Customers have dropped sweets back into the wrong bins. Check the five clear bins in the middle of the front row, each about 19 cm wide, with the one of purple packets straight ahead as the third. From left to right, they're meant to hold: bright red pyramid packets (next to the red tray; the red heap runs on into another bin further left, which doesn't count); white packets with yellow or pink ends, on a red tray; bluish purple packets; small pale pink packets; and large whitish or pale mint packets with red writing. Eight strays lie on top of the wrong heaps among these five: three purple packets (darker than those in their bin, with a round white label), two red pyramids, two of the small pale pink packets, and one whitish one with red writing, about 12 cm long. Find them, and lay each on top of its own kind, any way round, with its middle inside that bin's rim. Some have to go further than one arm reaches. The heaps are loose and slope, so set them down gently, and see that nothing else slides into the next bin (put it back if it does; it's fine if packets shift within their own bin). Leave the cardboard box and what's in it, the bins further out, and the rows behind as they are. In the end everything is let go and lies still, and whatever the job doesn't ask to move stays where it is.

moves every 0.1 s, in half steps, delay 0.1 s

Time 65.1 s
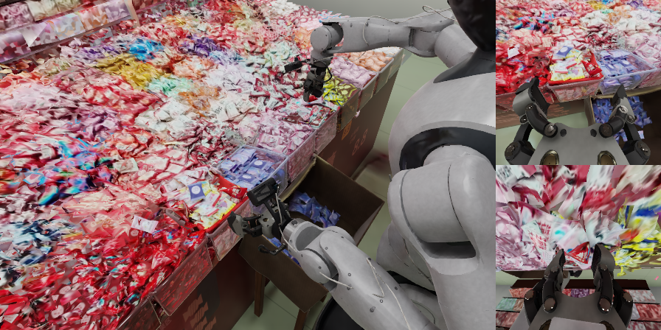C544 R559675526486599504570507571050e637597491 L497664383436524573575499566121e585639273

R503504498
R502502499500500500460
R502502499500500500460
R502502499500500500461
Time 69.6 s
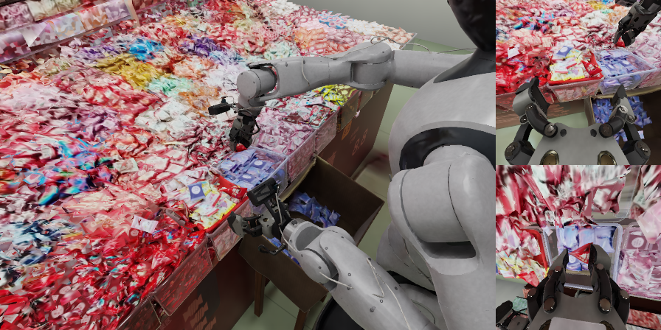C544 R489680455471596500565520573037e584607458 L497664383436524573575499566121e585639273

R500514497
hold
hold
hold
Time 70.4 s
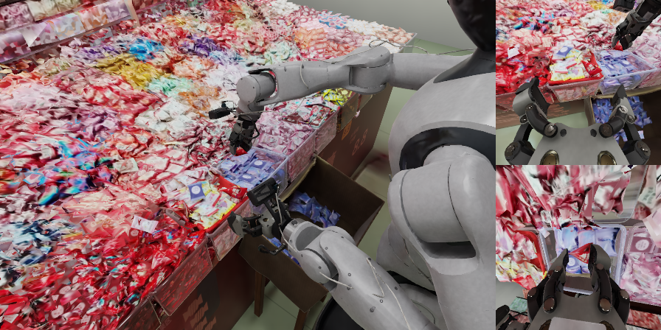C544 R489682455471596499565520573037e584609457 L497664383436524573575499566121e585639273

R502516499
R502516499500498500490
R502516499
R501516502
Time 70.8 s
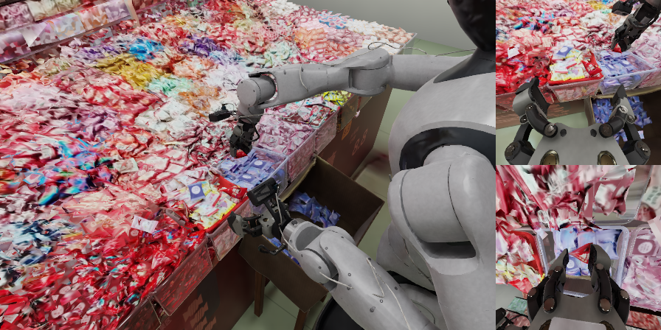C544 R489685454471596499564520574036e583610457 L497664383436524573575499566121e585639273

R500514500
R500514500
R502516499
R502516499
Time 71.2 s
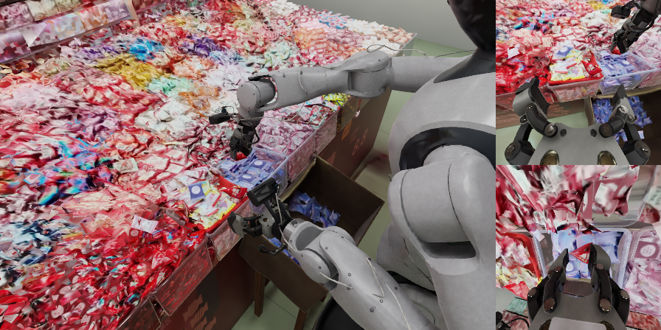C544 R489688454470596499564520574036e583611456 L497664383436524573575499566121e585639273

R500500500
R500500500
hold
hold
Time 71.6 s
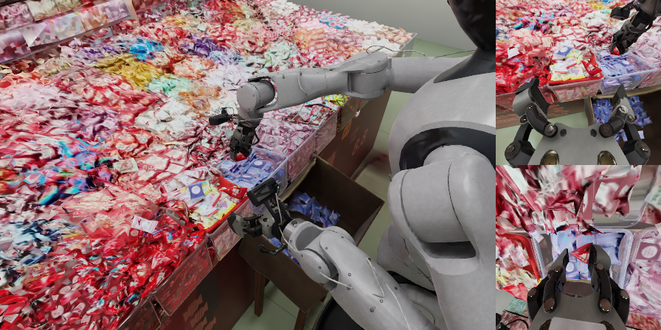C544 R488688454471596499564520574036e583612455 L497664383436524573575499566121e585639273

R500498500500500500520
R500496500500500500520
R501496502500500500518
hold
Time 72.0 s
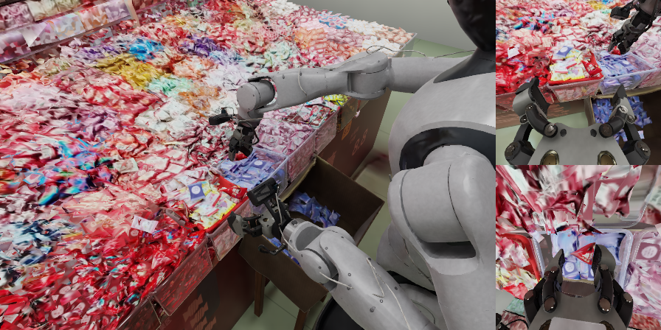C544 R488688454471596499564520574053e583612455 L497664383436524573575499566121e585639273

hold
hold
hold
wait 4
R501480502 L496504511490496485500
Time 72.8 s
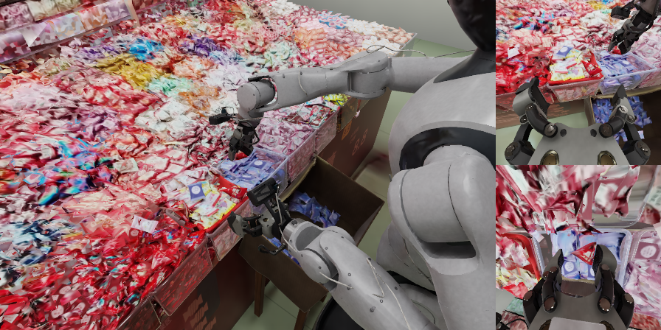C544 R489688455471596499564520574056e584611456 L497664383436524573575499566121e583641274

R505460503 L490506523479492470500
R511432514502500503500 L487490536481494469500
R518418519505502503500 L487488538481494469500
R548426541508504504534 L486490537481492469460
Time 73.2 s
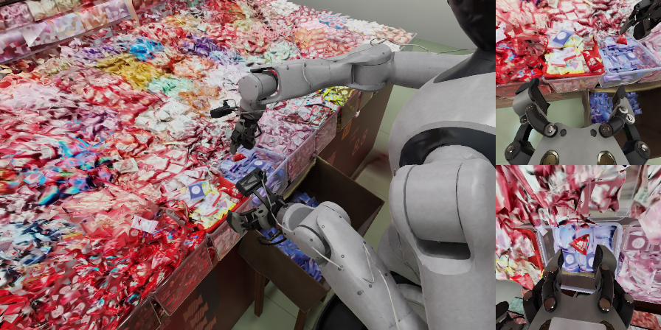C544 R492677456471596501565519573056e589607464 L496668386442552563570493571121e573648282

R577442559509506505534 L485488540481492469460
R596462577511508507522 L484490538479494470460
R600472579512506506505 L483490539479494470462
R603480579512506506500 L481492538480492468474
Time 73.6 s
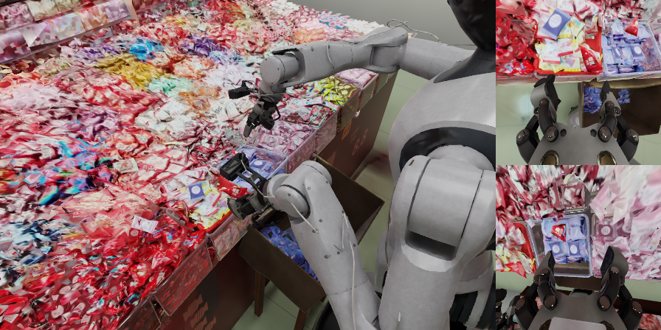C544 R506669467468594509567516572089e602602478 L495669391452572551564489576071e554653295

R603482579512508506500 L483492539480492468488e257364498
R607484581514508504500e606438544 L470494524472494474500
R606480582515508503500 L468496520471494477500
R603480579514508504500 L474498528476494476500
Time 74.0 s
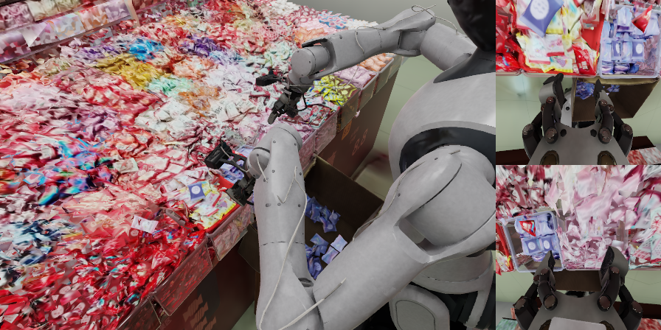C544 R530666483466592519571512570089e626594489 L493670399474591533555486582052e516633303

R603482579512508506500 L475500533479494476500e438426564
R605484578512508506500 L478506533489496489500
R603484576512510506500 L479512532
R604484573511508504500 L495514519
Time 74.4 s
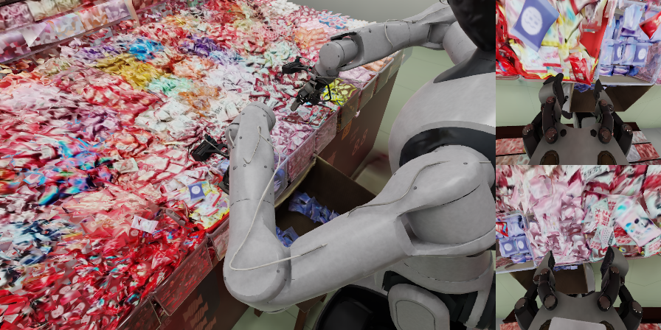C544 R550662498464588530574508567089e648591491 L489672405482595524552488585052e506623313

R604484573511508504500 L498504507
R604482573512510506500
R605484572512510506500
R600486569511508504500
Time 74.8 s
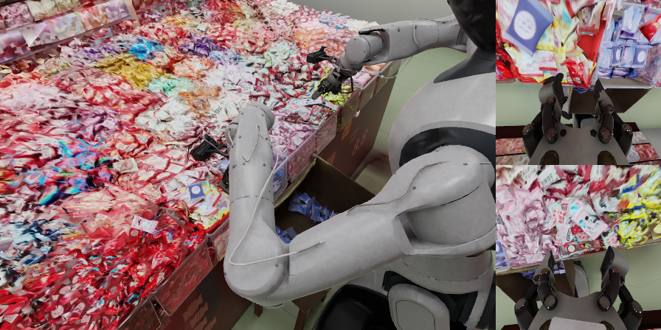C544 R571659513463584539577504564089e670594486 L489672406482595524551488585052e506623315

R596488567509508505500
R581490558508508507500
R572496550507508505500
R554502536504504502500
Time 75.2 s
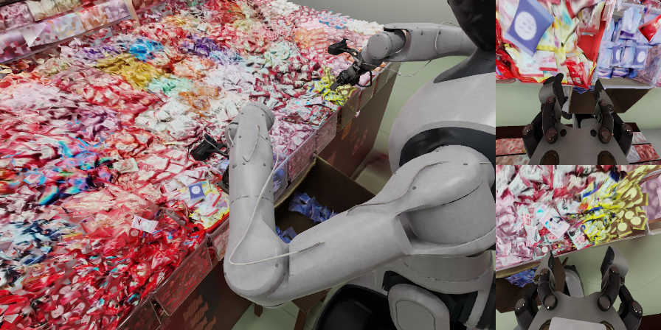C544 R586658523463581546579502561089e684599479 L489672406482595524551488585052e506623315

R541506529
R522504518
R510502510
hold
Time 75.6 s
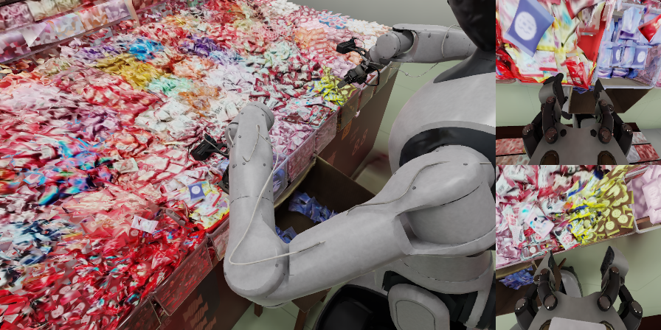C544 R593659528463580547580502560089e689602475 L489672406482595524552488585052e506623315

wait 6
L500506500
L500512500
L500518500
L500514500e498492497
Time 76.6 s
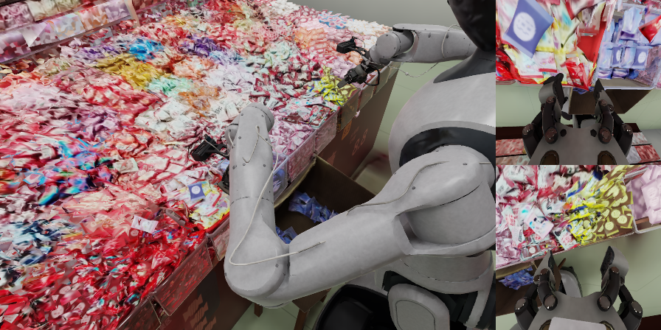C544 R593659528463580547580502560089e690602475 L489674406482595524552488585052e506623315

L502514499e496490495
L498512497
L499516498
L502518499
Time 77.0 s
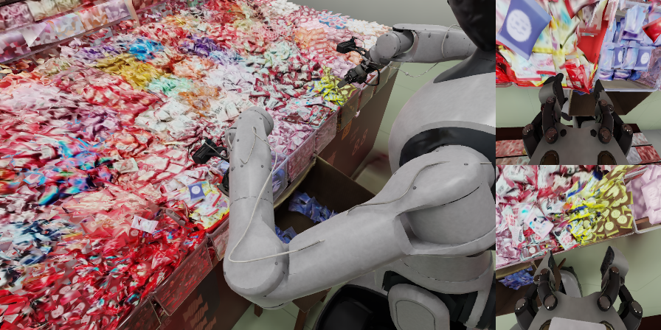C544 R593659528463580547580502560089e690602475 L488676406482595525552488585052e506623314

L504518499
L504518499
L503518500
L503518500e496492498
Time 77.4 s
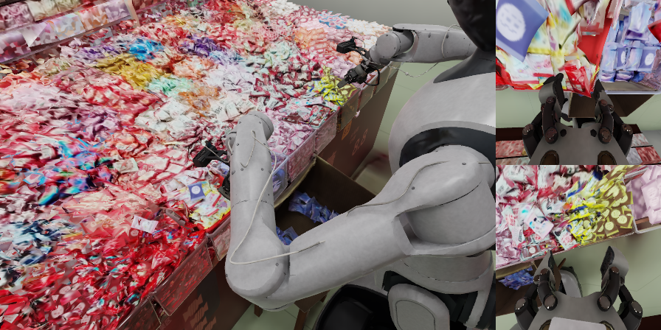C544 R593659528463580547580502560089e690602475 L489679406482595524552488585052e506624314

L503516500e494490499
L499514498
L500510500
L502508499
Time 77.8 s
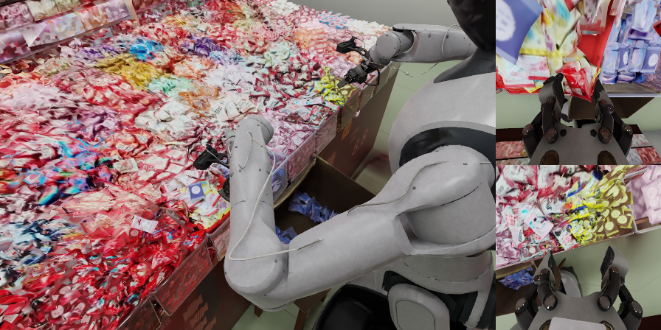C544 R593659528463580547580502560089e690602475 L489682407482595525552488585052e506624314

L503504498
L503504498
L503502498
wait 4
L500500500500498500460
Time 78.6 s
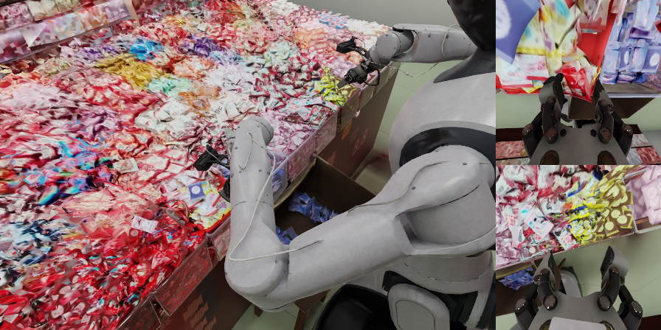C544 R593659528463580547580502560089e690602475 L489682407482595524552488585052e506624314

L500500500500498500460
L500498503500500500460
L501498502502500499468
L501498502500500500469
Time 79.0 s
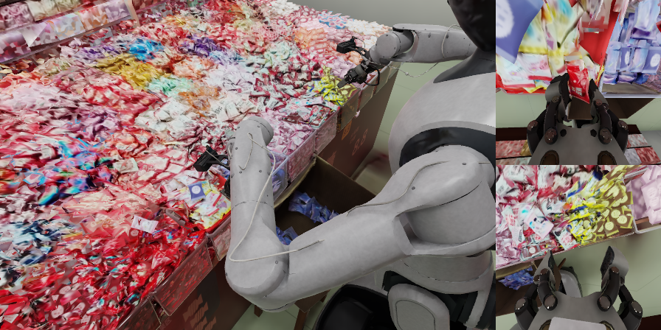C544 R593659528463580547580502560089e690602475 L489682407482595524551488585031e506624314

L500498500500500500469e496492501
Le494492499
hold
L497488500
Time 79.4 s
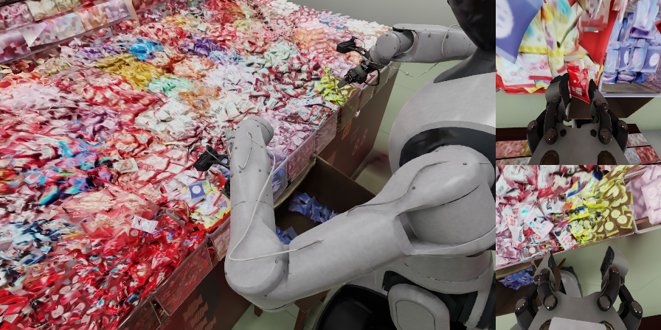C544 R593659528463580547580502560089e690602475 L490682407482595524551488585031e506624314

L498478497
L496462498
L496454498
L496468501
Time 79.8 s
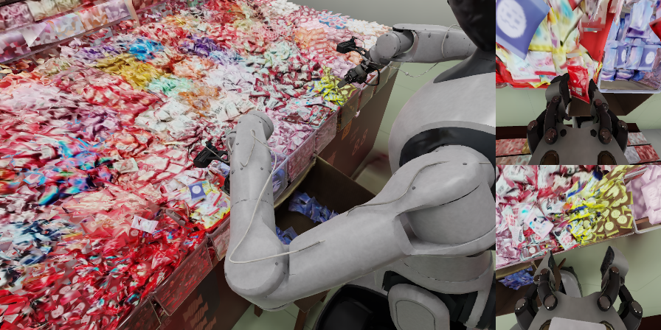C544 R593659528463580547580502560089e690602475 L489676406483596524551488585031e506624314

L497486502
hold
hold
hold
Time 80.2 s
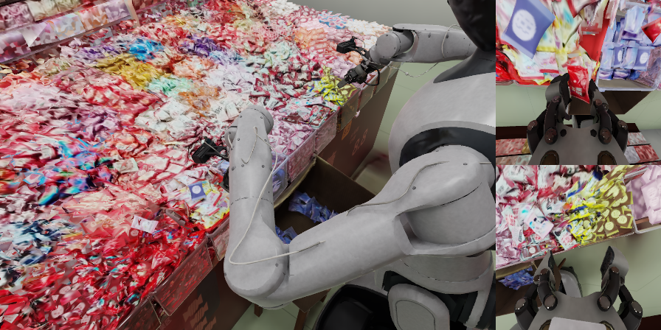C544 R593659528463580547580502560089e690602475 L489674406482595524551488585031e505622314

hold
L491478495
L482454486
L450444468498498501490
L427450453497496502490e484444467
L406468439495492504490e489446460
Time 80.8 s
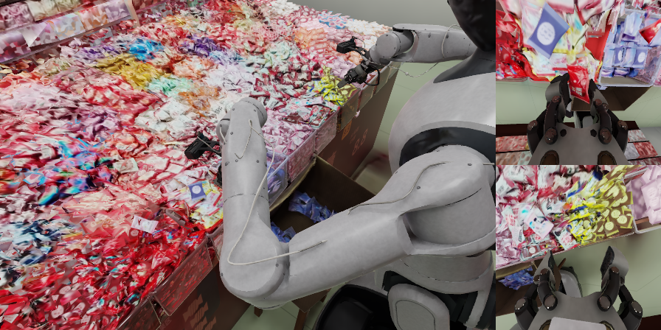C544 R593659528463580547580502560089e690602475 L484667402483596523551488585031e504618311

L400480431495492504490
L399488427495492504490
L397490428495492504490
L399492430497492502490
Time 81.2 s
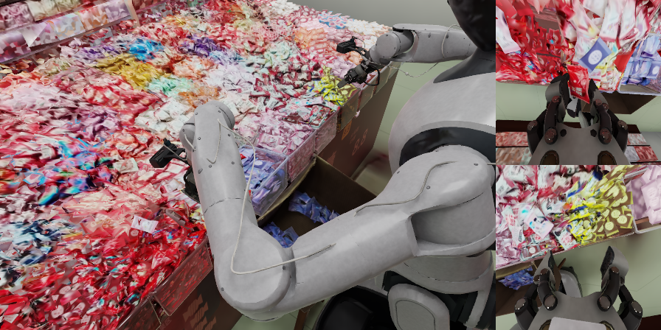C544 R593659528463580547580502560089e690602475 L464664388480596519548492588031e503611304

L400492428496492501490e496464482
L400492428496492501490e494462489
L396490427495492504490
L406500432497492502490
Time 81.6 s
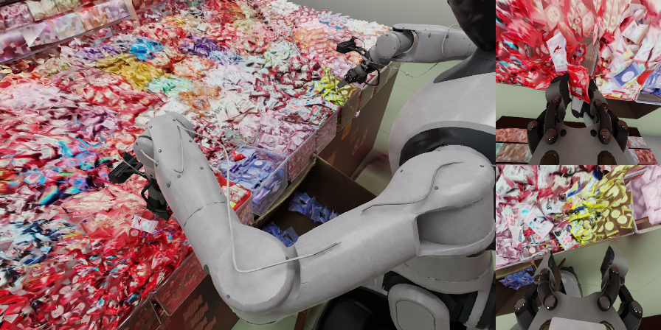C544 R593659528463580547580502560089e690602475 L445663374479597515545496589031e502606302

L414508436497492502490
L430520450496494501490
L443530461
L466538476e496496511
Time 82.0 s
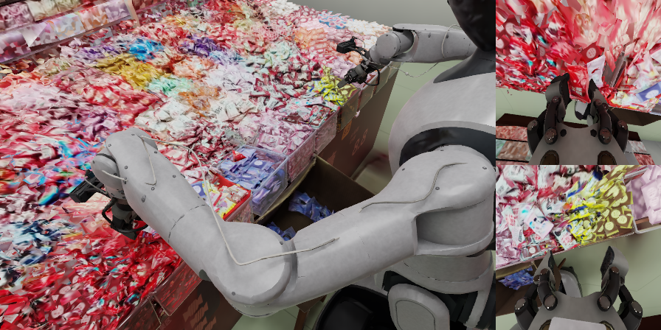C544 R593659528463580547580502560089e690602475 L429665362477597512541498591031e502605304

L482540484e498498504
L494522492
L498506497
hold
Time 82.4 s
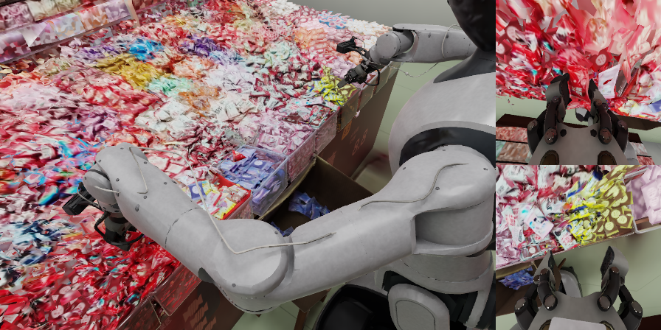C544 R593659528463580547580502560089e690602475 L425671360477597512541499591031e501605306

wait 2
L500506500
L500512500
L500516500
L500518500
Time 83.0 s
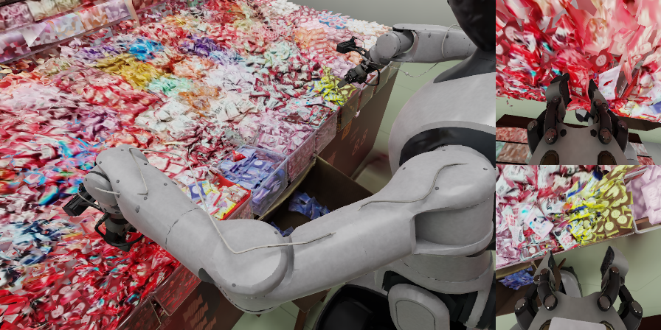C544 R593659528463580547580502560089e690602475 L425673360477597512541499591031e501605306

L502516499
L502516499
L502516499
L500518500
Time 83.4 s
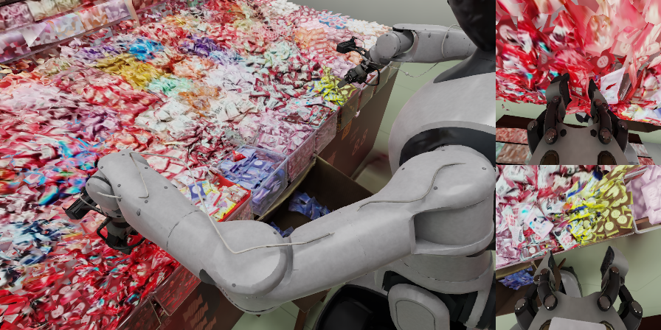C544 R593659528463580547580502560089e690602475 L425675360477597512541498591031e501606306

L500500500
L500500500500500500490
hold
hold
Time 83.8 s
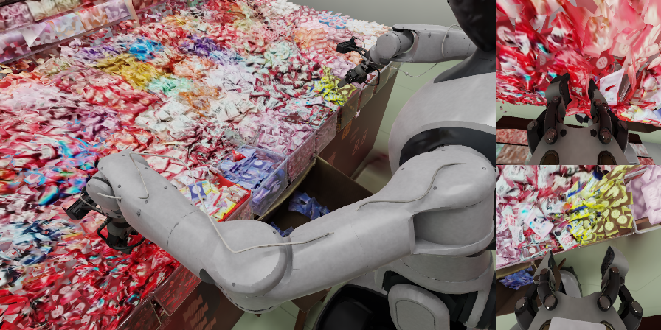C544 R593659528463580547580502560089e690602475 L425675361477596513541498591031e501606307

L502498499500500500515
L502496499500500500515
L499496498500500500513
hold
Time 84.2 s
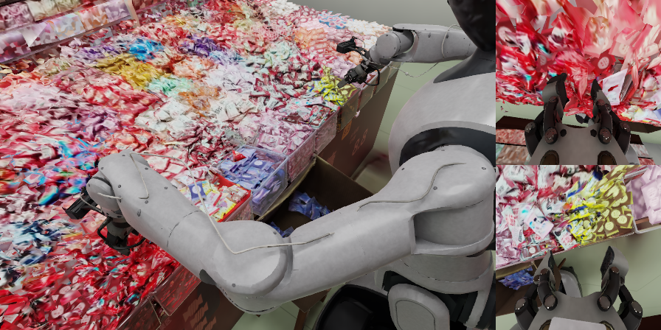C544 R593659528463580547580502560089e690602475 L425675360477596512541498591043e501606306

hold
hold
hold
L500478500
L500460500
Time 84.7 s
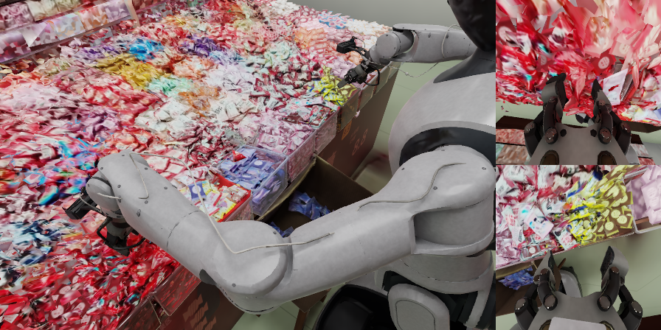C544 R593659528463580547580502560089e690602475 L425674360477597512541498591044e501606306

L506448513502494506500
L515448526504490512500
L532470544506492513500
L539490553506492513500
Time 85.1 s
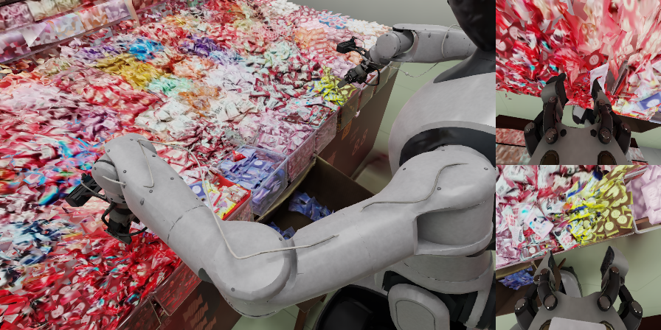C544 R593659528463580547580502560089e690602475 L428665365470594513535498594044e502604303

L537514544501496507500
L528520532
L514516514
L507508505
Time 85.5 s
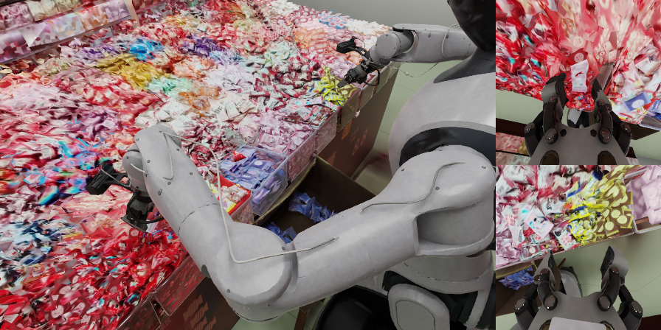C544 R593659528463580547580502560089e690602475 L434667372467593513534498594044e502605303

hold
hold
L499508498499500496500
L498514497498500491500
L496514498497498490500
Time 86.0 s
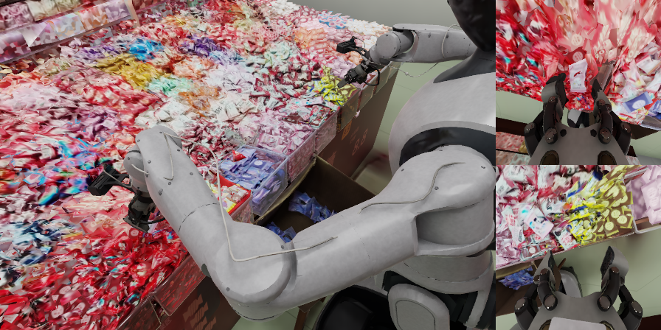C544 R593659528463580547580502560089e690602475 L434668372469594513534499594044e502606304

L496512501497498490500
L496510501497498490500
L497510500498498494500
L498510501e497490505
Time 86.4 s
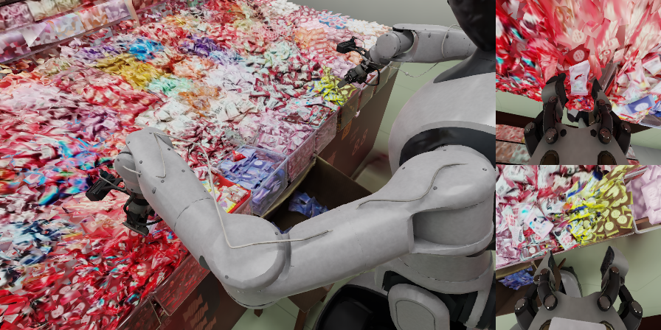C544 R593659528463580547580502560089e690602475 L433672372476596510532498595044e501606308

L498514501e498490501
L498512497
L498514497
L500500500
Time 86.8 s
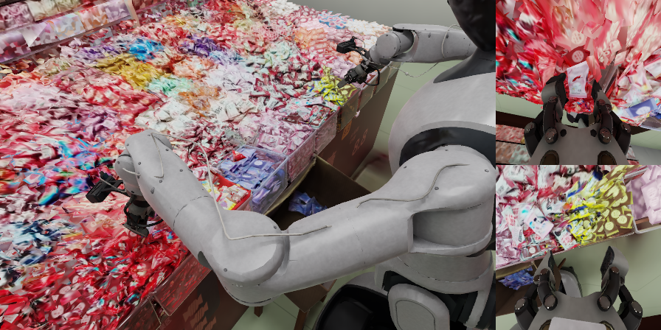C544 R593659528463580547580502560089e690602475 L433673372475596510532498595044e500605309

L500500500
L500498500
hold
hold
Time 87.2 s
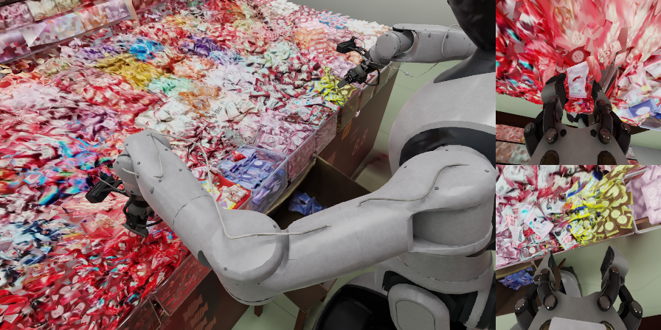C544 R593659528463580547580502560089e690602475 L433673372475596510532498595044e500605309

L500500500501500502460
L500500500501500502460
L502500499500500500467
L502500499500500500467
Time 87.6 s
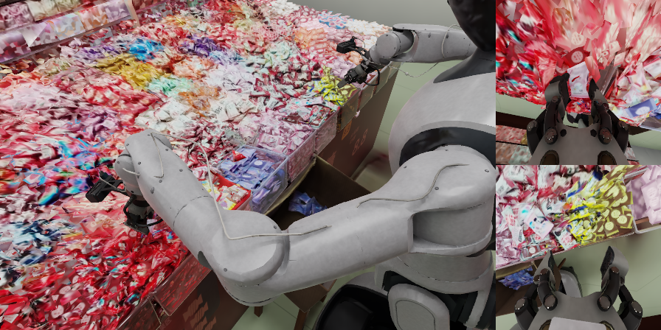C544 R593659528463580547580502560089e690602475 L433673372475596510532498595033e500605309

L500490500500500500467
L500480500
L497460500
L497446500e496466495
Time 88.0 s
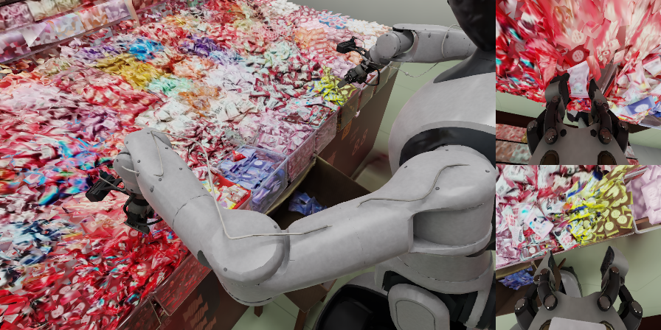C544 R593659528463580547580502560089e690602475 L433670372476597510532498595033e500603309

L497462502e496472495
L496484501
hold
L497496502
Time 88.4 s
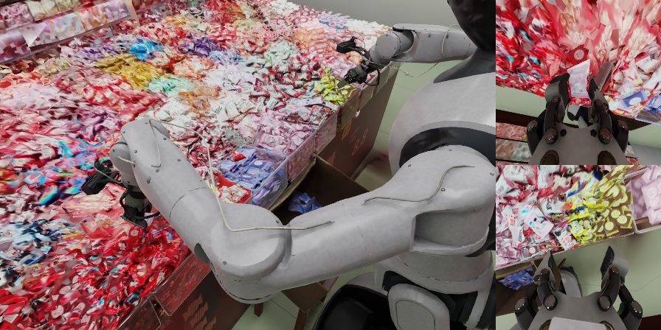C544 R593659528463580547580502560089e690602475 L433666372475596510532499595033e500600308

L497496502
L498496504
L500496503
hold
hold
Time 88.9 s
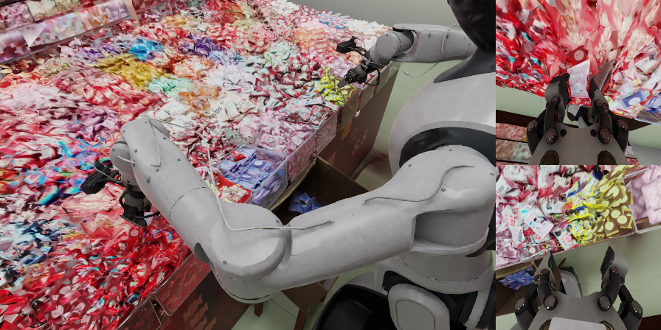C544 R593659528463580547580502560089e690602475 L433665372475596510532498595033e500600308

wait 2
L515486516
L529474533500504500490
L550478560500512500490
L565490576500516500490
